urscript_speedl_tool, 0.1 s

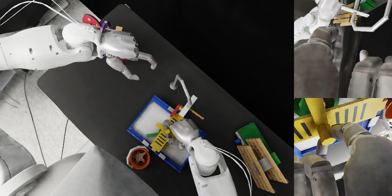R 81 911 55, -38 93 3, 6 5 -100, 14, tips -39 -88 192, -37 -110 193, -19 -80 96, 0 -82 92, 20 -87 81. L -12 686 239, 53 74 -42, 81 -31 49, 50, tips -48 71 199, -46 131 200, -17 78 100, 1 80 93, 21 83 84. Camera 998, 0 98 21, 100 0 0

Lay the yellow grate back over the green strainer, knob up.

speedl(in_tool([0.003, 0.005, 0.001, 0.00, 0.00, 0.00]), a=5) # right
rq_move(236) # right
set_thumb([0.000, 0.000, 0.000]) # right
set_index([0.000, 0.000, 0.000]) # right
set_middle([0.000, 0.000, 0.000]) # right
set_ring([0.000, 0.000, 0.000]) # right
set_little([0.000, 0.000, 0.000]) # right
speedl(in_tool([0.000, 0.000, 0.000, 0.00, 0.00, 0.00]), a=5) # left
rq_move(116) # left
set_thumb([0.000, 0.000, 0.000]) # left
set_index([0.000, 0.000, 0.000]) # left
set_middle([0.000, 0.000, 0.000]) # left
set_ring([0.000, 0.000, 0.000]) # left
set_little([0.000, 0.000, 0.000]) # left
